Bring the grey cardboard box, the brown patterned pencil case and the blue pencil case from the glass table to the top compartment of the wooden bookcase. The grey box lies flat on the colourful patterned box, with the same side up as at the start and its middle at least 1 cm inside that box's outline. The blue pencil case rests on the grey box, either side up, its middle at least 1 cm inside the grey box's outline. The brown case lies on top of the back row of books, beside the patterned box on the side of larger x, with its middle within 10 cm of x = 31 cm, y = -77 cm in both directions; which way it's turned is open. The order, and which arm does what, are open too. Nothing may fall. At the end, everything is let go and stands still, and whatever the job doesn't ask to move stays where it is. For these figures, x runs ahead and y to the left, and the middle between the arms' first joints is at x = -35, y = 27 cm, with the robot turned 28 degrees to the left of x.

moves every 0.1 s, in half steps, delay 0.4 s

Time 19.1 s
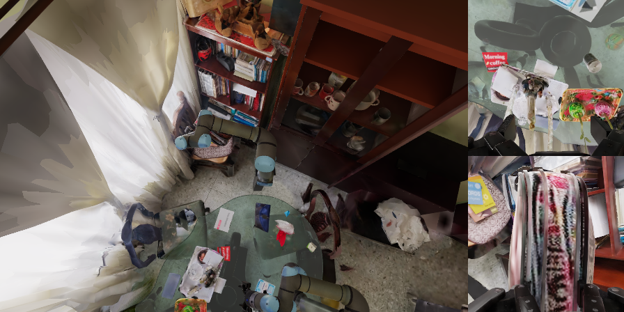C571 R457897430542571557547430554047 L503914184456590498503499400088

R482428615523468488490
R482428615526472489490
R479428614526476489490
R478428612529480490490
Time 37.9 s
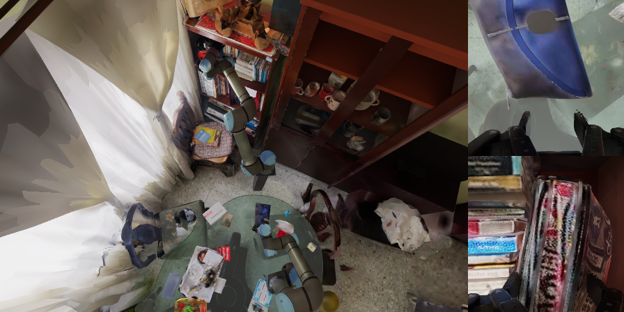C571 R485854595544498590503400496080 L545999272500600499591499459055

R490506476
R486508469496496497500
R485506470
R492504479
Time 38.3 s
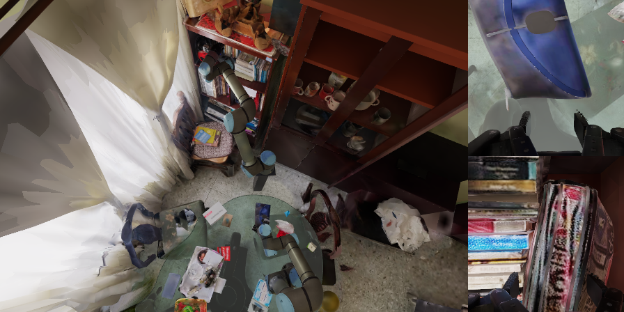C571 R483857591544497590501400496080 L545999272500600499591499459055

R490502480498496501500
R491502478
R485502470498494501500
R485502470497494499500
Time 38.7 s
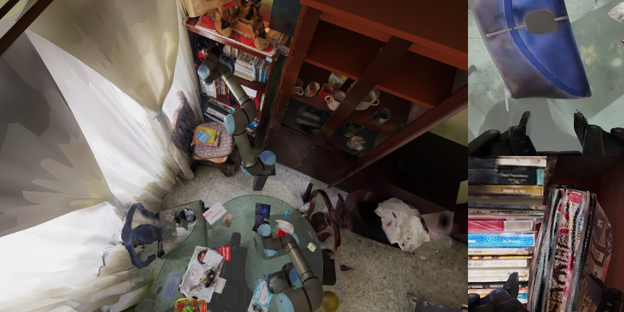C571 R481859587543498590500400498080 L545999272500600499591499459055

R486502469496494500500
R486502469496494500500
R485504470
R485504470498494501500
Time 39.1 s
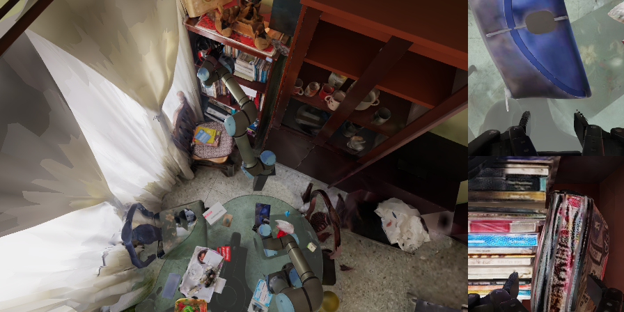C571 R479860583540499591501400499080 L545999272500600499591499459055

R485502470
R486502469496494502500
R486502469496496502500
R486502469496494500500
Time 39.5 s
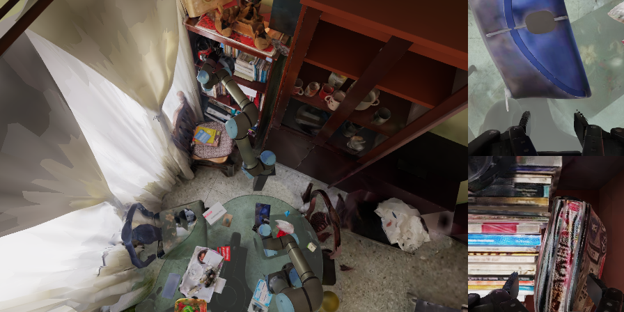C571 R476860577538501593501400501080 L545999272500600499591499459055

R485502470497494499500
R485504470497494499500
R487504471496494502500
R487500471496494502500
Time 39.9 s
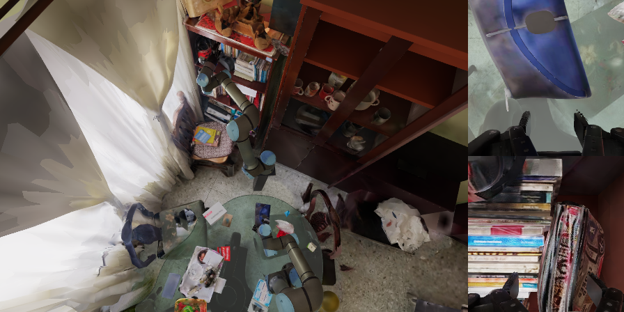C571 R474861572535503594501400503080 L545999272500600499591499459055

R489498474496494502500
R488498477496496500500
R489498479496496500500
R490496480496496500500
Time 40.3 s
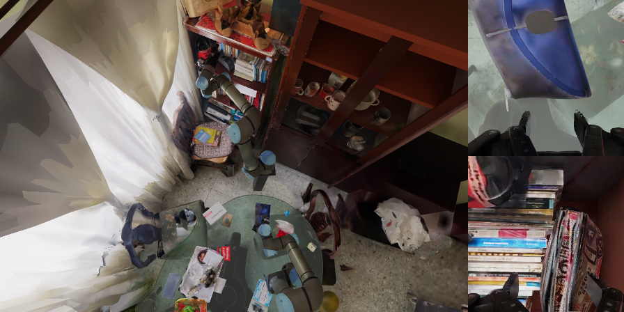C571 R471862567531505595502400505080 L545999272500600499591499459055

R491498482496496502500
R493498486
R493498486496496502500
R495496487
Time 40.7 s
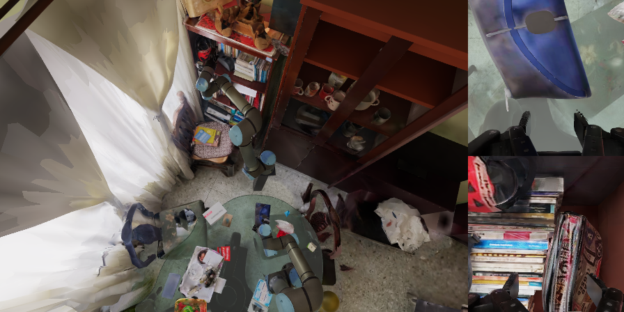C571 R469862563529507596502400507080 L545999272500600499591499459055

R496494488496496500500
R495494491
R495494491496496500500
R495496491
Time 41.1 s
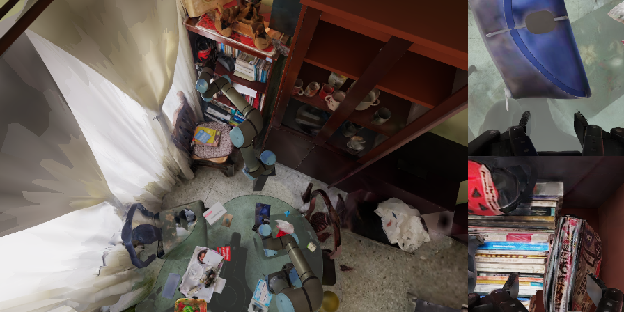C571 R467861560527510596502400509080 L545999272500600499591499459055

R498494492
R497496495498498501500
R499496494
R497496495
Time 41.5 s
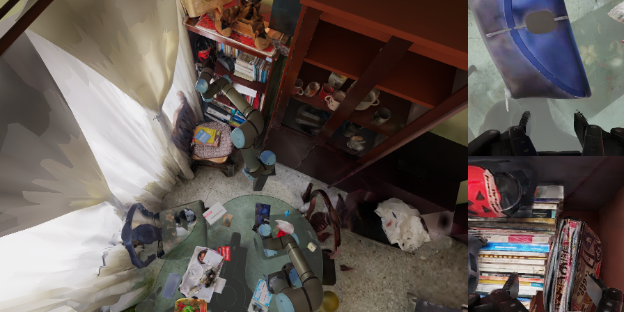C571 R467860559525512596502401511080 L545999272500600499591499459055

R499498494498498501500
R497498495
R499496494
R498496496497498499500
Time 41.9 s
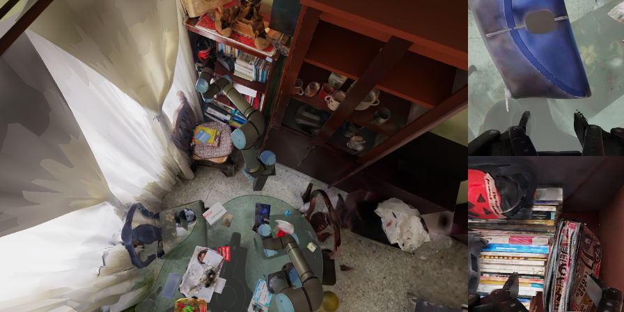C571 R466859558524513596503401512080 L545999272500600499591499459055

R498496496
R498494496
R500496496498500501500
R499494494
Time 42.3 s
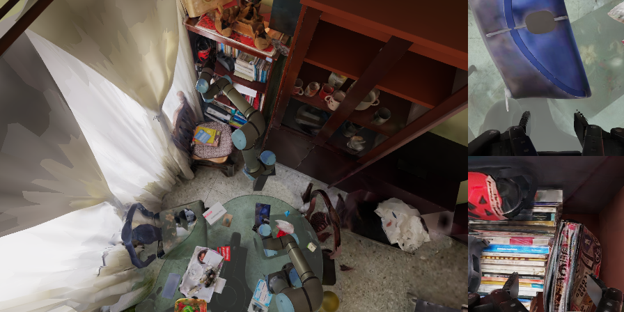C571 R466859557523514596503401513080 L545999272500600499591499459055

R499494494498498501500
R500496496
hold
hold
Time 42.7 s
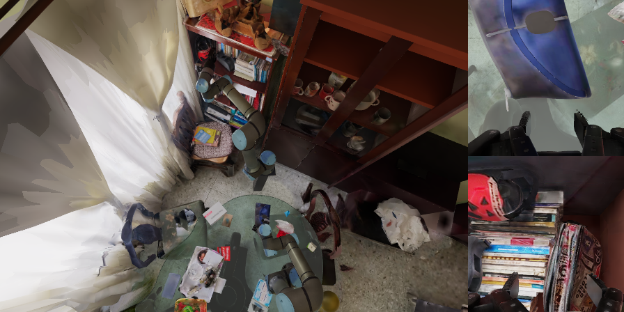C571 R465859556522515596503401515080 L545999272500600499591499459055

hold
hold
hold
hold
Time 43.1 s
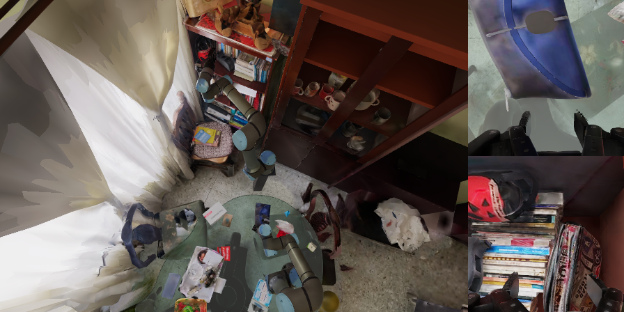C571 R465858556521515597503401515080 L545999272500600499591499459055

hold
R496502496498500501500
R482508482495498503500
R464518460488494508500
R447530435483490511500
R437542411477488512500
R432554389474486511500
R434562365471488513500
R441574348466490513500
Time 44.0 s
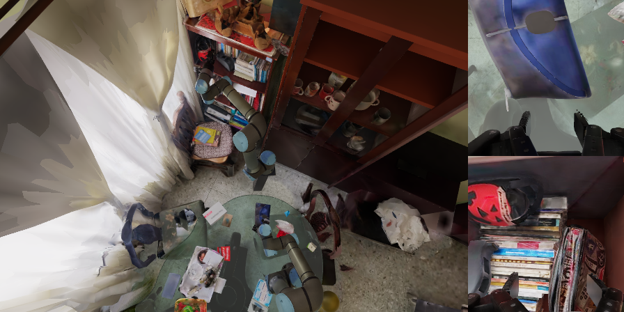C571 R461860551519520596505402520080 L545999272500600499591499459055

R452580331463494512500
R472586321464496509500
R491586314465500506500
R510586313465502502500
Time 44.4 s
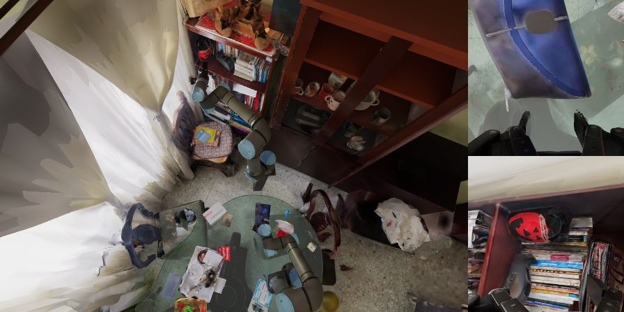C571 R451869535510535593509406534080 L545999272500600499591499459055

R529582319469506500500
R544578330471506497500
R555568347478508496500
R556558368481508494500
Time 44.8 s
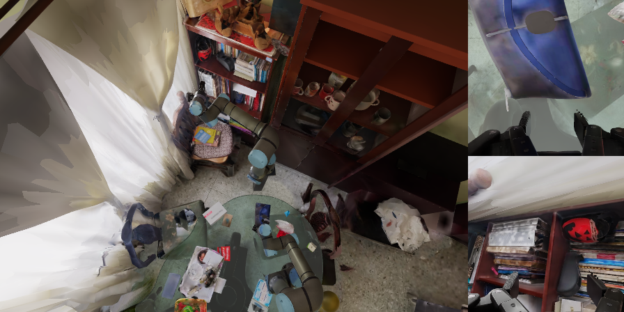C571 R445886499505558582514419556080 L545999272500600499591499459055

R554546394486508494500
R544534424488506495500
R529520452494504496500
R513508478
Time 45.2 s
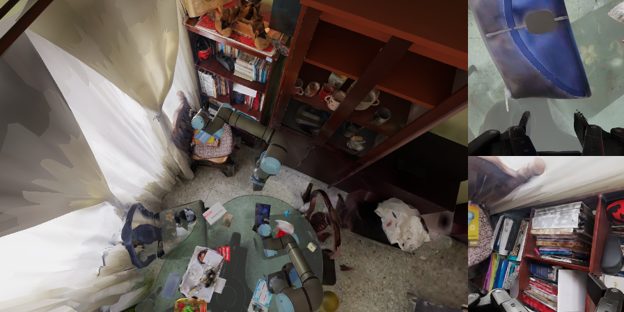C571 R453899469510570570515429569080 L545999272500600499591499459055

R504502494
hold
hold
hold
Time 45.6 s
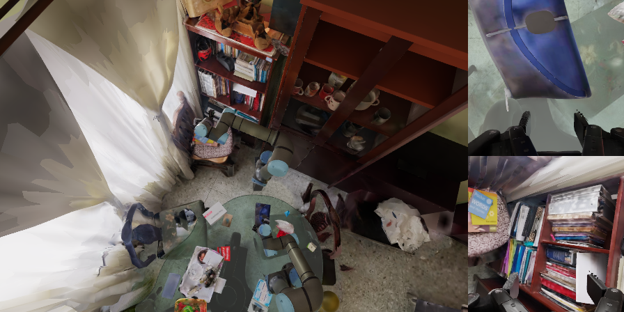C571 R461905456514574565516433573080 L545999272500600499591499459055

hold
R496506497
R489522492496502500500
R481546480490506503500
R473570469482512505500
R466592455478516505500
R462612443472522503500
R461626428470526502500
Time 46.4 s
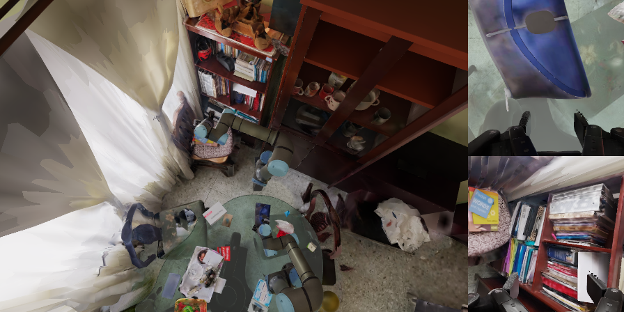C571 R460907455515575564517434573080 L545999272500600499591499459055

R465638414466532499500
R471646398464538496500
R478652386464546491500
R487652372464552487500
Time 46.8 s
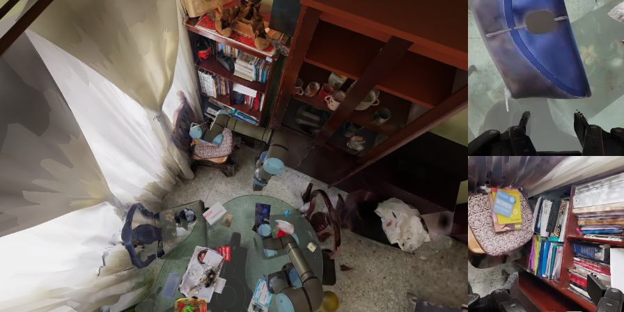C571 R454923447519584551527446580080 L545999272500600499591499459055

R496648360466558481500
R505640351468562476500
R513630345473566469500
R519618342476568461500
